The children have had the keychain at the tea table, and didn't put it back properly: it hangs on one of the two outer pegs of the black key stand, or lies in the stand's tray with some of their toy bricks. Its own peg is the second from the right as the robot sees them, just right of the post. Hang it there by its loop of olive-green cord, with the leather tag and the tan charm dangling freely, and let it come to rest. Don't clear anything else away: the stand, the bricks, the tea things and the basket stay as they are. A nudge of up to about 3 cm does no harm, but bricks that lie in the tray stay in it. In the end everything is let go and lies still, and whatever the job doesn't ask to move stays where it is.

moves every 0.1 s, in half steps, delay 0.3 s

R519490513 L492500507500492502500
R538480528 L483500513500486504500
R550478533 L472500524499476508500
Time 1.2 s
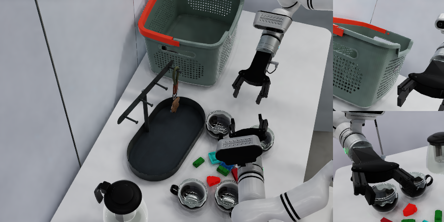C550 R559734456459538417415516550058e630681494 L557731436510520597595470496059e592687366

R550478533 L462498532499468510500
R529488520 L460496536499464510500
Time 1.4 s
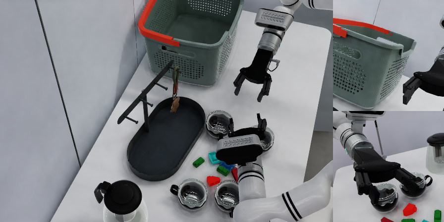C550 R561732458458538417415515550058e632682494 L555731437507521598596471499059e594687367

R509498509 L456498529499462510500
L454500525497462512495
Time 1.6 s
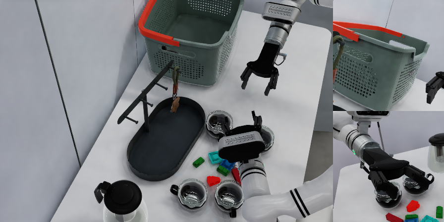C550 R566730461459538417415515550058e635683494 L552731440497522598596475508059e600689368

Re511500511 L454498525497464510495
Re513500513 L454498525497464510495
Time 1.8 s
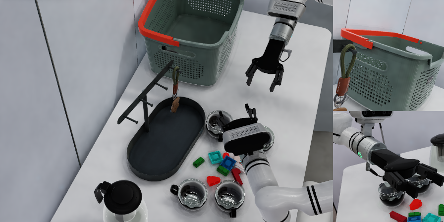C550 R568729463459538417415516550058e637683494 L548730444485522596596479520059e609691364

R500500506 L454498525497464510500
L456498527497464510500
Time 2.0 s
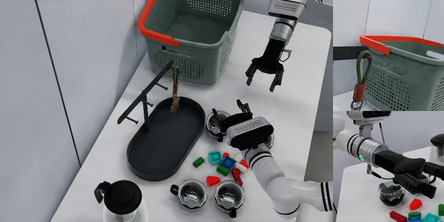C550 R568729462459538417414516549058e637683495 L543730447472522593593483532056e615692361

L454498527497464510500
L458500525498466506500
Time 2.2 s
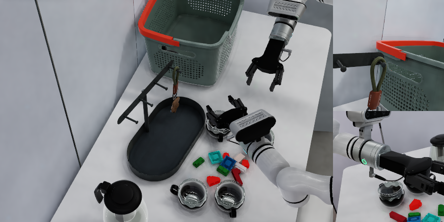C550 R568729463458538417415515550058e638683496 L539730450459521589589488544054e619692360

L467504522500472500500
L473506520502476498500
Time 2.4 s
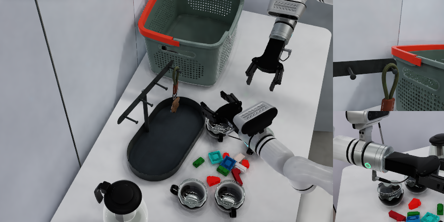C550 R568729463458538417415515550058e638683496 L534729453447520583583493555053e620692359

L483508515500482496500
Re511500511 L483512515500482496495e469500510
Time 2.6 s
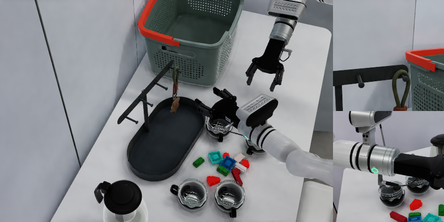C550 R568728463459538417415516550058e638683496 L530729455439519577578497563053e619692360

Re511500513 L485514515500482496495
R500500504 L483514513500482496500e461498514
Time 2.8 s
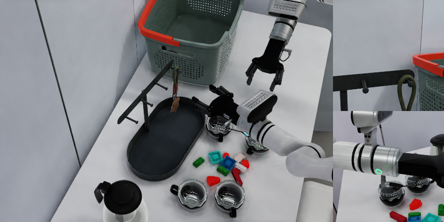C550 R568729463459538417415516550058e638683496 L528728456435517574575499566053e617692360

L481512509498484496500e461498514
L484510507498486498500
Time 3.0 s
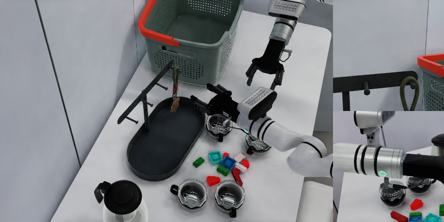C550 R568729463459538417415516550058e639683497 L527728458432517571572499569050e615692361

L488504507502488498500
L489498509502492502500
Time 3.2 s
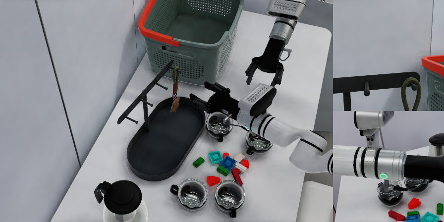C550 R568729463458538418415515550058e639683497 L526728459428517568569500573048e612692362

L492496507502494502500
Re509498511 L496498504
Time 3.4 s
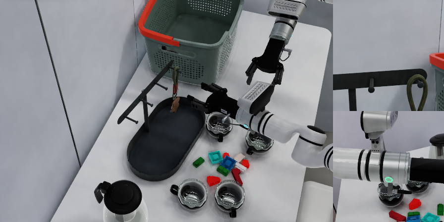C550 R568729463459538417415515550058e639683497 L524730459425518564565500576048e609691364

Re507498510
R498500506
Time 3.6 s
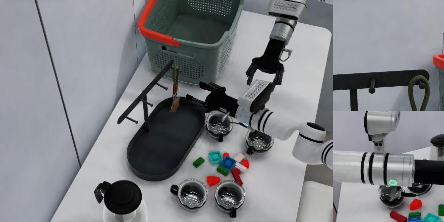C550 R568728463459538417415516550058e640683497 L523729460423517562563500578048e607691365

hold
hold
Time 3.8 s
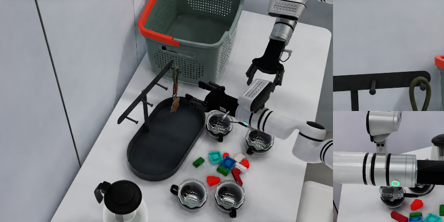C550 R568729462459538417415516550058e640683498 L523729460423517561562500578048e606691366

hold
hold
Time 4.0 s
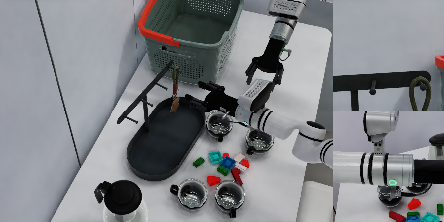C550 R568729463458538418415516550058e640683498 L523729460423517561562500578048e606691366

hold
hold
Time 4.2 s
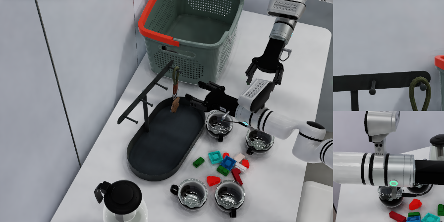C550 R568728463459538417415515550058e640683498 L523729461423517561562500578048e605691366

L483502515496500496500
L466506532494500494500
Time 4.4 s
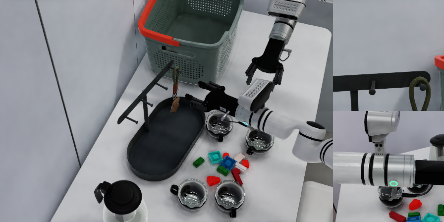C550 R568728463459538417415515550058e640683499 L523729461423517561562500578048e605691366

L461502540497500492500
L466502534496500494500
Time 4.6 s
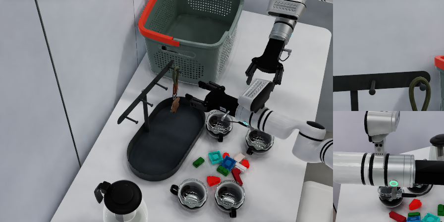C550 R568728463459538417415515550058e640683499 L523730461423518561562501578048e604691366

L474500528498500496500
L479500523
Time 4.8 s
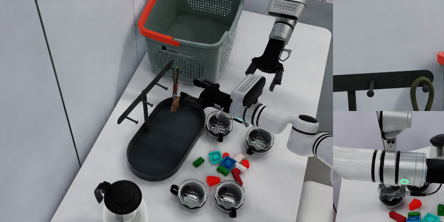C550 R568729463459538417415515550058e640683499 L519731464423521560562500579048e600689369

L481498517
L485498513
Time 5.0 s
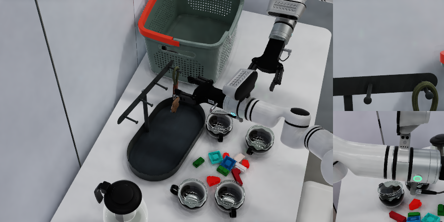C550 R568729463459538417415515550058e640683499 L516731467423524560562500579048e596688372

L487498511
L489498509e473486510
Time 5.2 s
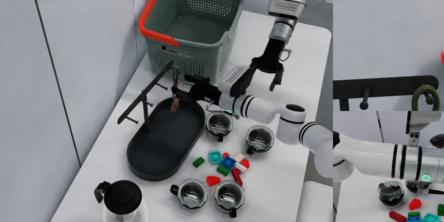C550 R568729463459538417415515550058e640683499 L513731469424524560562500579048e594687375

L492498507e473486508
L486496505
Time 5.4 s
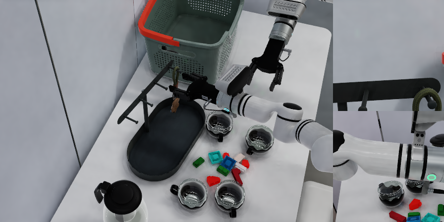C550 R568729463459538417415515550058e640683499 L512731470424524560562500579048e592686376

L486498505
L492498505
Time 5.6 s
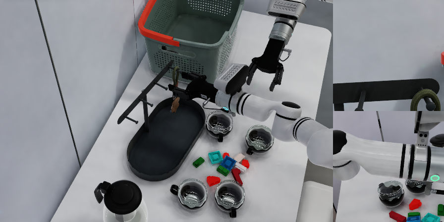C550 R568729463459538417415515550058e640683499 L512731471424524560562500579048e590684378

L498498506500502500460
L500500502500502500460e490494499
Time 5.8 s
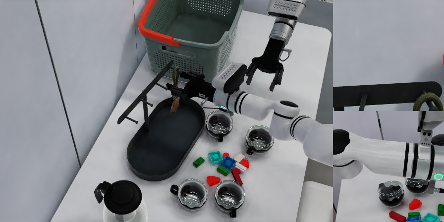C550 R568729463459538417415515550058e640683499 L510731472424524560562500579048e588683379

L500500500498500500464
L498500498498500500477
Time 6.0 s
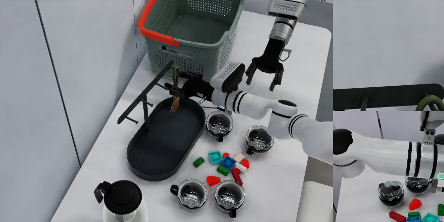C550 R568729463459538417415515550058e640683499 L509731472424524560562500579042e587683379

L500500500500500500477
L500500500500500500477
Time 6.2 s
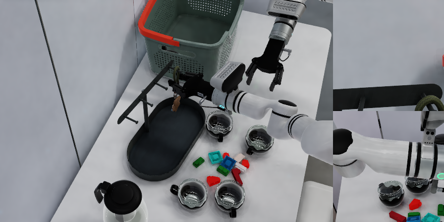C550 R568729463459538417415515550058e640683499 L510731472424524560562500578024e587682379

hold
hold
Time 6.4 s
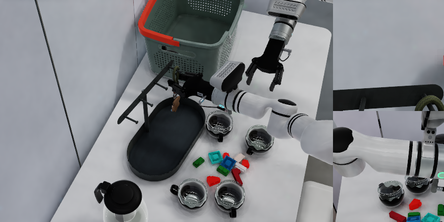C550 R568729463459538417415515550058e640683499 L509731472424524560562500578024e587682379

hold
hold
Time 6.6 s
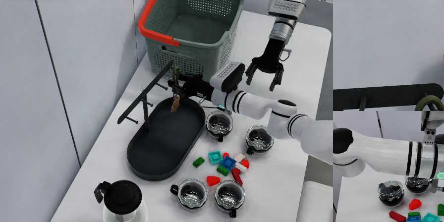C550 R568729463459538417415515550058e640683499 L509731472424524560562500578024e587682379

hold
hold
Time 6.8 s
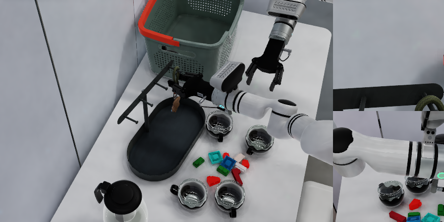C550 R568729463459538417415515550058e640683499 L510731472424524560562500579024e587682379

L500488496
L502474494
L513484485
L525498478
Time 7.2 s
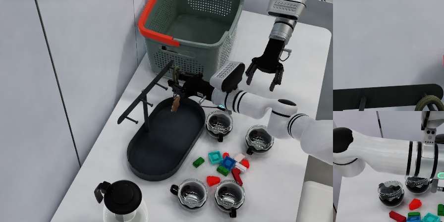C550 R568729463459538417415515550058e640683499 L510730473424524560562500578024e587682379

L532504474e500504468
L530502474e496500468
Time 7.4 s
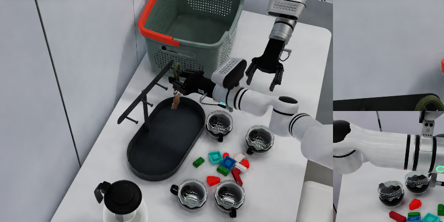C550 R568729463459538417415515550058e640683499 L510727472424524560562501578024e587683376

L518500467
L513498461
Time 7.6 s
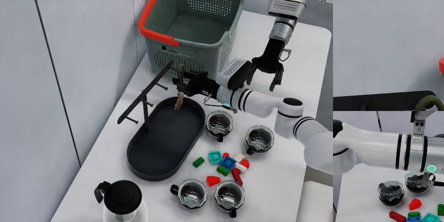C550 R568729463459538417415515550058e640683499 L514727470424524561562500578024e588684373

L491502453
L475504452500500500490
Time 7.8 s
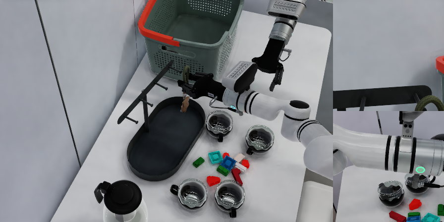C550 R568729463459538417415515550058e640683499 L517727468424524561563500578024e587684370

L472504460e474484468
L480502471e475484476
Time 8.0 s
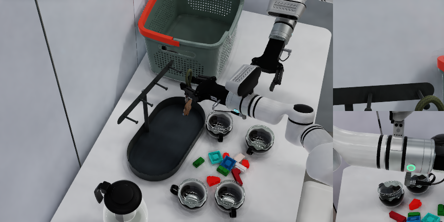C550 R568729463459538417415515550058e640683499 L517726464424524561562500578024e587684366

L481498479
L481500479500502500490
